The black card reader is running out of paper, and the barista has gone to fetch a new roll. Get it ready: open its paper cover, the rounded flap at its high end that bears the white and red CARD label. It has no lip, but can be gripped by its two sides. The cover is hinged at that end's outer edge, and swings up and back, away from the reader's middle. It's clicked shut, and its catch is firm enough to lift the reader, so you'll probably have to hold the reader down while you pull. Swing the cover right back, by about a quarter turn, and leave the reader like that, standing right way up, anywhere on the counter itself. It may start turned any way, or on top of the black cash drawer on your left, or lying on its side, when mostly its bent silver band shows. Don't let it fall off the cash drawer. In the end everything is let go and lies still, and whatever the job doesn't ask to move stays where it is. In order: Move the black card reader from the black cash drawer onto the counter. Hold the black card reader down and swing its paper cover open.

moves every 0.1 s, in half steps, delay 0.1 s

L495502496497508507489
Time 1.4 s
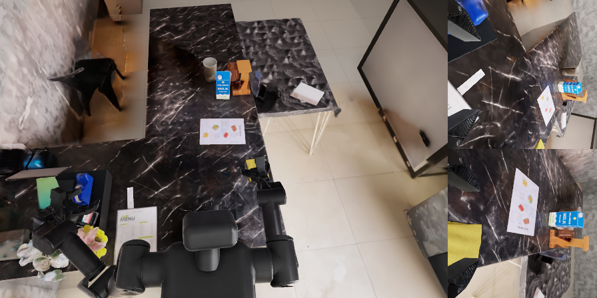C559 R542838436484556582598498520103e560800300 L353806373537558572589501454103e395791278

L488504491492516514489
L482508487488522519490e443458470
L479508483487524523495e435448463
L475516476484526526500
L476514478484526524500
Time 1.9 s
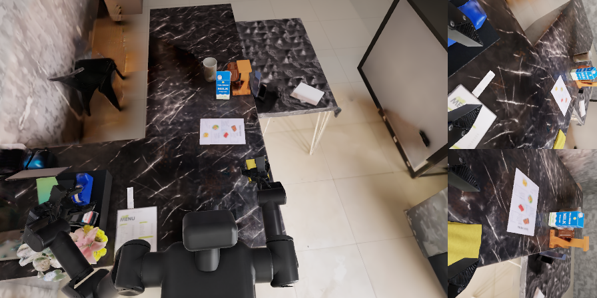C559 R542838436484556582598498520103e560800300 L349808370539570560577511437092e385783274

L477512481485526522500e446442484
L477508483486526525500e445436481
L474514477484526526500
L476514478484526524500
L476510480484526524500e460440498
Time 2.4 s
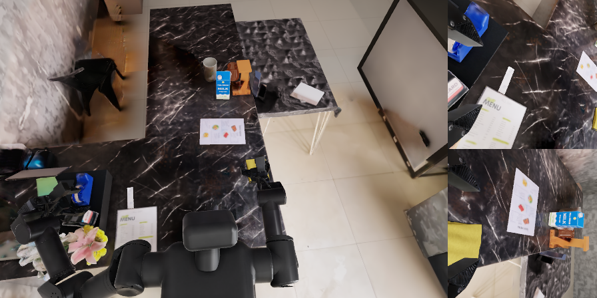C559 R542838436484556582598498520103e560800300 L344810365535584542557517419092e374770272

L477508483484526524500e461434496
L474512477484526526500
L476512478484526524500
L477510483486526525500
L477508483486526525500e476444508
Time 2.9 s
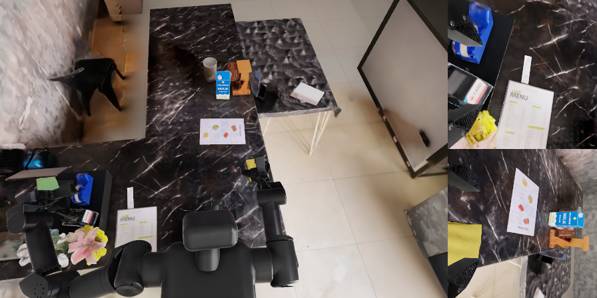C559 R542838436484556582598498520103e560800300 L338812361523594525532517407092e367758273

L477508483487526523500e476442506
L475510476483528523500
L476512478484526524500
L478508485487524523500
L488506491491516514500
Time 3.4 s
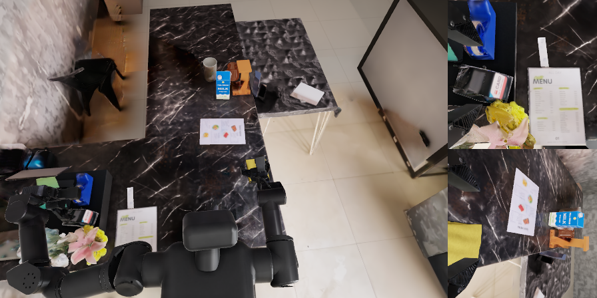C559 R542838436484556582598498520103e560800300 L333814358509599512509511401092e363749275

L488504491493512512500
L487504489492514514500
L490502492493514512500e494476504
L491502495495512509500e494474504
L491504490495512509500
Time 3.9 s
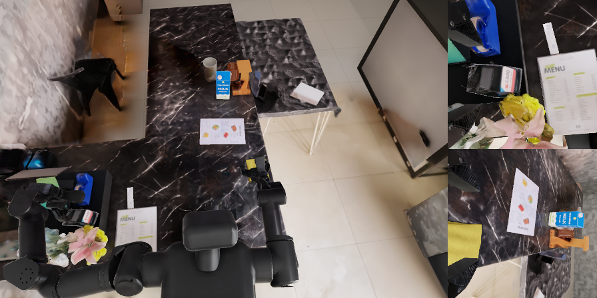C559 R542838436484556582598498520103e560800300 L330815356498600505496505400092e362745276

L490504492494510511500
L491502495494510511500
L494500498495510507500
L499502497499506504500
hold
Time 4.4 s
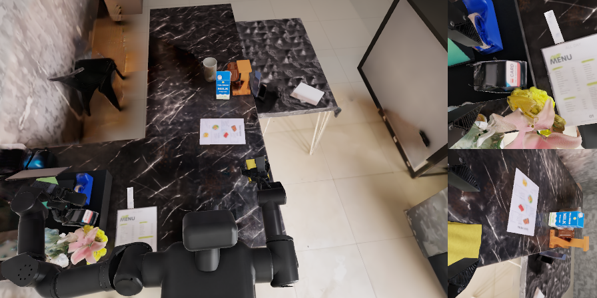C559 R542838436484556582598498520103e560800300 L328816354491600501487500401092e362743277

hold
hold
hold
L500522500
L499546502
L497566497
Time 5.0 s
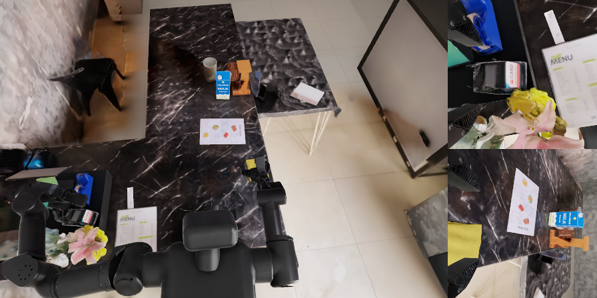C559 R542838436484556582598498520103e560800300 L328818355491600502486501401092e362742277

L495572496
L496548494
L494542493
L497544503
L494542493
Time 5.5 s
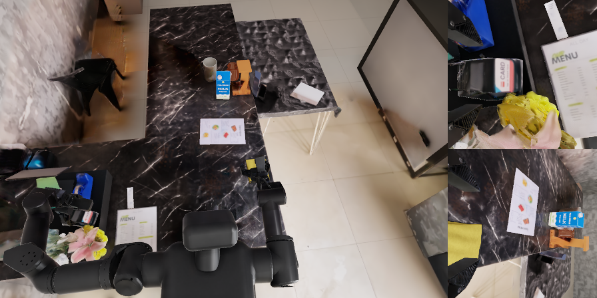C559 R542838436484556582598498520103e560800300 L328833355492600503487502401092e361738282

L489530494
L488528491495500502500e505448555
L489528485492500503500
L495524485495500502500
L497518490
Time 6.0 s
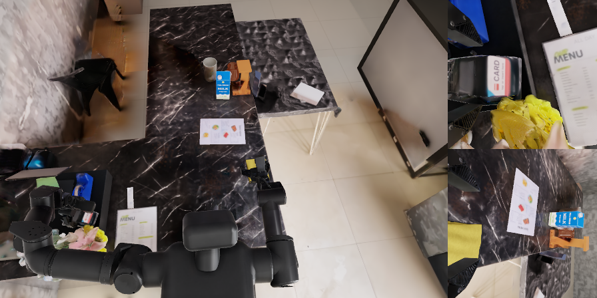C559 R542838436484556582598498520103e560800300 L328841354492600501487500401092e361728293

L498514499
L496512500
L496510499
L497510497
L498510499
